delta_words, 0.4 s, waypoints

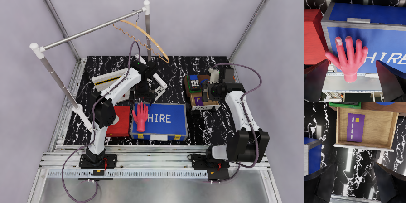R 319 789 481, -9 85 52, 99 1 15, 67. L -54 802 456, -1 100 0, 100 1 1, 85. Camera 947, 0 86 50, 100 0 0

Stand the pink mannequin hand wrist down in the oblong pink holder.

R right 0 tipaway 0 open 1 L left 2 down 34 near 2 tipaway 0 open 1
